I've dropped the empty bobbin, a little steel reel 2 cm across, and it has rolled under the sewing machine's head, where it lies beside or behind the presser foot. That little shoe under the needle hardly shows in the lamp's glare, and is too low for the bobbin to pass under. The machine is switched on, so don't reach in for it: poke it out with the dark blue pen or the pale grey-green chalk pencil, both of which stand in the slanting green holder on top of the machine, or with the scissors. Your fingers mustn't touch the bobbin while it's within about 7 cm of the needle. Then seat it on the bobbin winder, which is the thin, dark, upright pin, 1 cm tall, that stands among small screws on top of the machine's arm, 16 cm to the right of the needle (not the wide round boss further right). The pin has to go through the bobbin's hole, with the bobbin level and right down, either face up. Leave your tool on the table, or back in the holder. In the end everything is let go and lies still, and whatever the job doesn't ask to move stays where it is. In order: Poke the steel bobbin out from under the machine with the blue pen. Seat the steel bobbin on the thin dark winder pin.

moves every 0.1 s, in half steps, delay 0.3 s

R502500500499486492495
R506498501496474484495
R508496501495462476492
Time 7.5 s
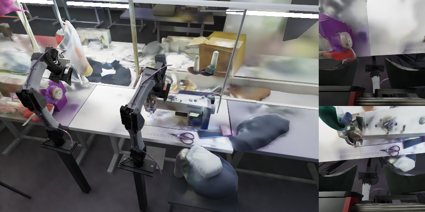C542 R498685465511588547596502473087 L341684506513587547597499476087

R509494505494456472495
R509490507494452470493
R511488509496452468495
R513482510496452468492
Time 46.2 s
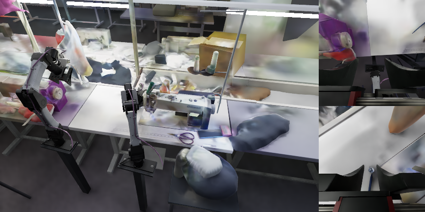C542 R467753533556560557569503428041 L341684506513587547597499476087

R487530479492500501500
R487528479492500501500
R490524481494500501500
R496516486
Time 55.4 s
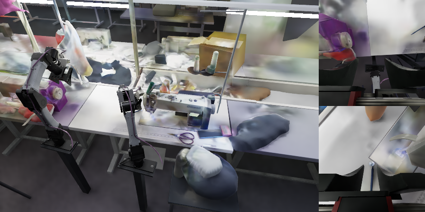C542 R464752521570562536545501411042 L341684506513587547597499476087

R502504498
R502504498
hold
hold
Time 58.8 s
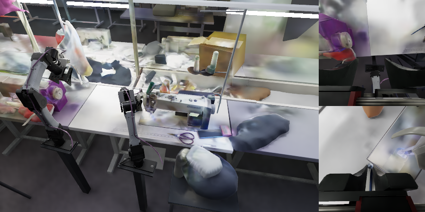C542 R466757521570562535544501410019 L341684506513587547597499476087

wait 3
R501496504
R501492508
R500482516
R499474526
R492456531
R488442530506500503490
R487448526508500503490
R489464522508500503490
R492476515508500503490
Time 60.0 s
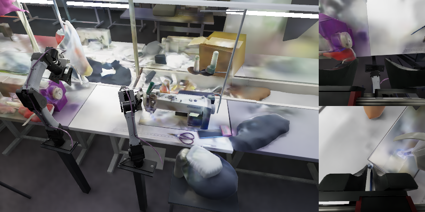C542 R466754523571562533544497410019 L341684506513587547597499476087

R492480513508500503490
R491482511506500501490
R491482511506500501490
R493482511506500501490
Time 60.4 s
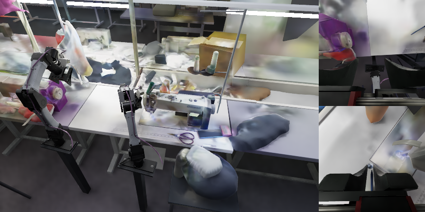C542 R466752524571562534544498410019 L341684506513587547597499476087

R497486508
R499490506
R499490504
R499492504
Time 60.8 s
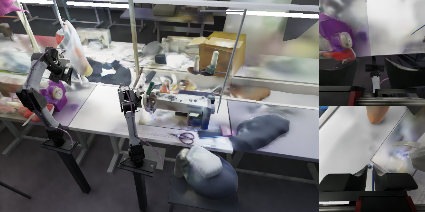C542 R466751524571562535544500410019 L341684506513587547597499476087

R500496500
R500496500
R500496500
R500496500
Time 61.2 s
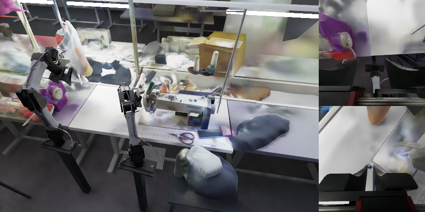C542 R466750525571561535544501410019 L341684506513587547597499476087

R500496500
R500496500
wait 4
R476484489502490502490
R451470478502478500490
R431458465502468500490
R425440447500456500490
R431432430498450500490
R454424411492446497490
R473422401487444496490
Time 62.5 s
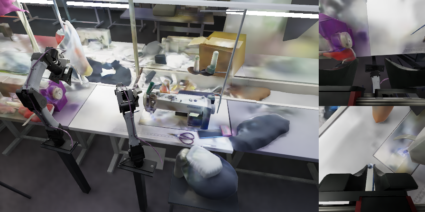C542 R456745522565560547555505416019 L341684506513587547597499476087

R500422393485446494490
R518424393485450494490
R537430396488454498490
R548436399492456499490
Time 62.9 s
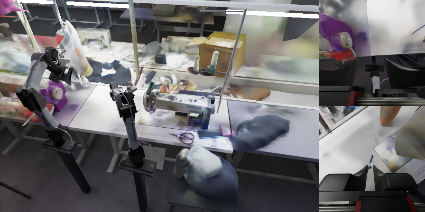C542 R452729507552559561573506432019 L341684506513587547597499476087

R551458409492462499490
R546476421492466497490
R539492428490468497490
R523510447488472498490
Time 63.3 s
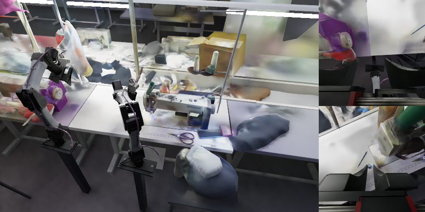C542 R460712491540557572584508447019 L341684506513587547597499476087

R525514446487470496490
R531518440485466494490
R539518430485462492490
R548514447481458492490
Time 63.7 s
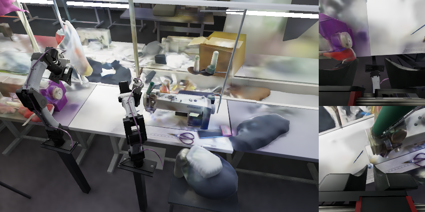C542 R467706482533556576589508455019 L341684506513587547597499476087

R554520463473452491490
R538528481471454492490
R530502498479456497490
R536476512488460502490
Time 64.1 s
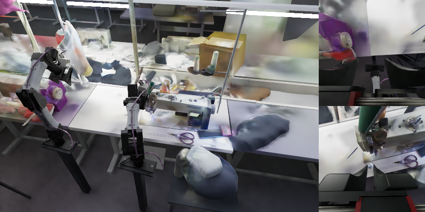C542 R480706472529561574593501463019 L341684506513587547597499476087

R548464514492466503490
R530472516494468503490
R543460519497466504490
R565444518499464508490
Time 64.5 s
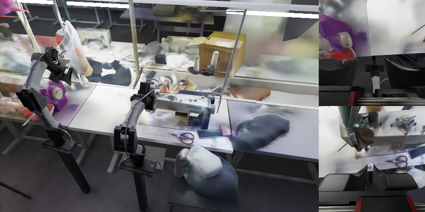C542 R491703470523569569596496472019 L341684506513587547597499476087

R582424540505458509490
R576420559509444511490
R560446575512444513490
R551472580514448512490
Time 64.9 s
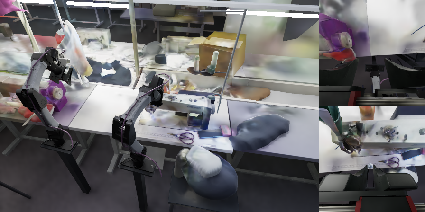C542 R504694470516573567598498478019 L341684506513587547597499476087

R540488578512454515490
R526492559512464513490
R526504557511470511490
R523512554510474513490
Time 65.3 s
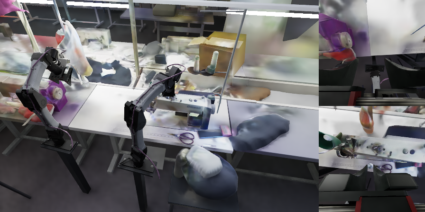C542 R517687480498573568600505497019 L341684506513587547597499476087

R525518553508478513490
R522524548506480513490
R517520540506482513490
R513514535507484511490
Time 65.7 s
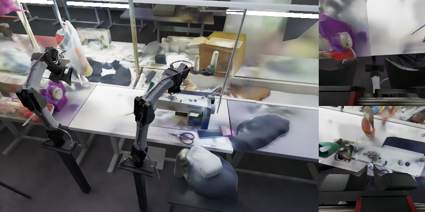C542 R522688487489571569599509507019 L341684506513587547597499476087

R508512527507486509490
R505516520507488509490
R502520514507490509490
R502524512505492509490
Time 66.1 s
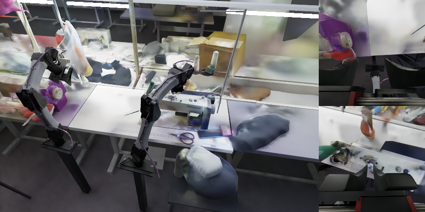C542 R525690492484572568599511511019 L341684506513587547597499476087

R501530510505492509490
R497534508503492510490
R495528507503492510490
R493516505505492507490
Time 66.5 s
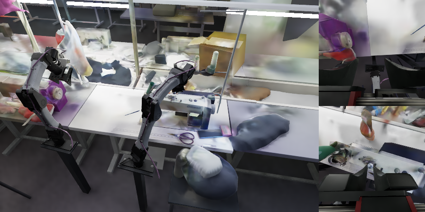C542 R527691493484571569599511512019 L341684506513587547597499476087

R493510505507492507490
R493508505505492507490
R492506503507494507490
R493504505507494507490
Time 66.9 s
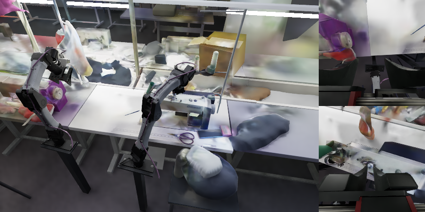C542 R527694493483572568599512512019 L341684506513587547597499476087

R492504503505494507490
R492496501504496503490
R494498501
hold
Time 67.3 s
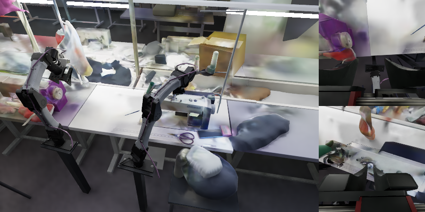C542 R527695493480570569598514514019 L341684506513587547597499476087

hold
hold
hold
hold
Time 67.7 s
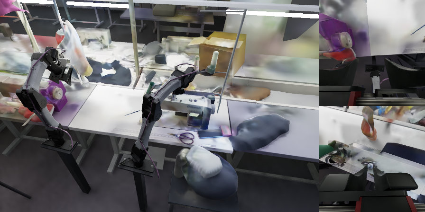C542 R526695493478569569598516515019 L341684506513587547597499476087

R500496498
hold
hold
hold
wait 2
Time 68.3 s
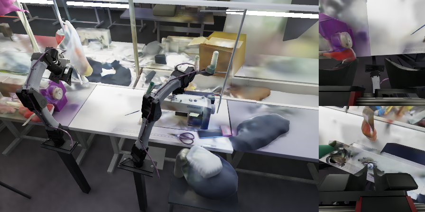C542 R526694493479569569598515515019 L341684506513587547597499476087

R502506500
R502510500
R500512500
R500510498
R500506498
R498504498
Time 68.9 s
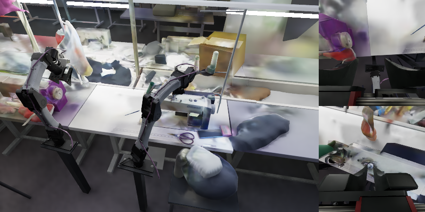C542 R526696493479569569598515515019 L341684506513587547597499476087

R500504498
R498502496
R498504496
R498504496
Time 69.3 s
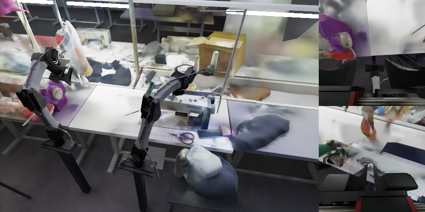C542 R526697493479569569598515515019 L341684506513587547597499476087

R498504496
R498504496
R498504496
R498502496
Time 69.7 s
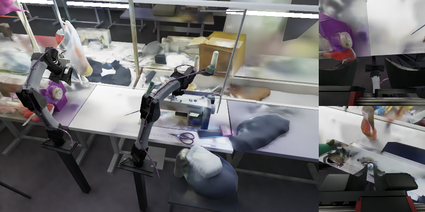C542 R525697493479569570598515515019 L341684506513587547597499476087

R495502495
R495502495
R495502495
R495502495
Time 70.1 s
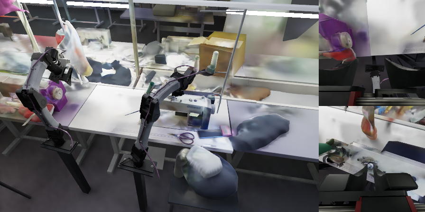C542 R525698492479569569598514515019 L341684506513587547597499476087

R495502495
R496502497
R496502497
R496502497
